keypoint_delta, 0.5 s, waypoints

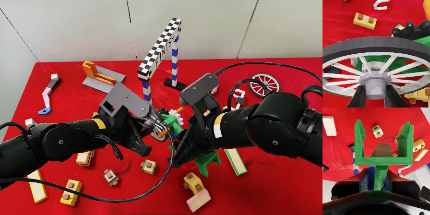R 27 445 192, -49 84 24, -69 -20 -69, 24. L -55 473 238, 59 71 39, 68 -17 -72, 16. Camera 693, -3 85 52, 100 4 0

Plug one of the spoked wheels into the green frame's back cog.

R487493485467488476503497507 L506494512492494524514488499
